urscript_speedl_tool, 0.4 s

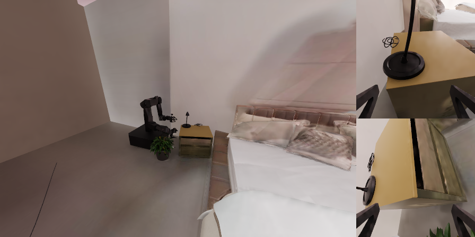R -22 747 1375, 79 51 34, -17 72 -67, 100. L -42 675 1755, 94 21 -27, -28 0 -96, 98. Camera 1139, 0 34 94, 100 0 0

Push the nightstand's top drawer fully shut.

speedl(in_tool([-0.001, -0.001, 0.000, 0.00, 0.00, 0.00]), a=5) # right
rq_move(0) # right
speedl(in_tool([0.000, 0.000, 0.000, 0.00, 0.00, 0.00]), a=5) # left
rq_move(0) # left
